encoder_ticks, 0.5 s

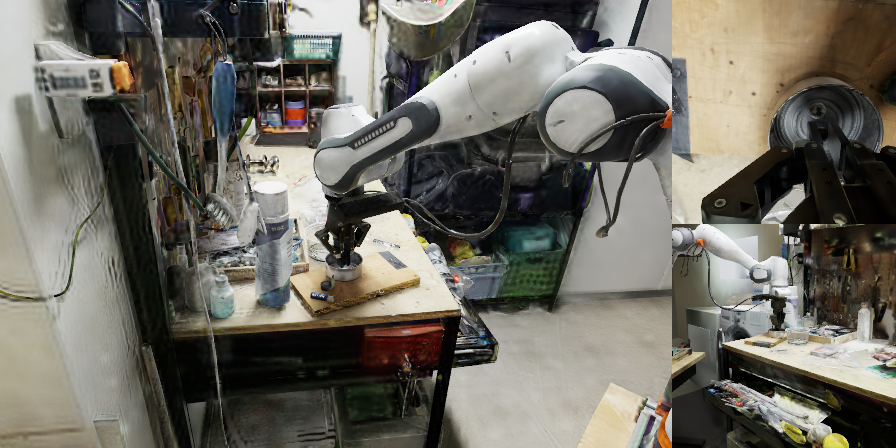R joints 7 27 -8 -96 5 123 12, 670 2 49, -1 -1 -100, 26 97 -1, 14. Camera 74 631 564, 63 -64 -44, -71 -70 1
2131,2357,1954,955,2101,3451,2186,14

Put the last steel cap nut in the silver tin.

2128,2375,1956,969,2106,3459,2186,0
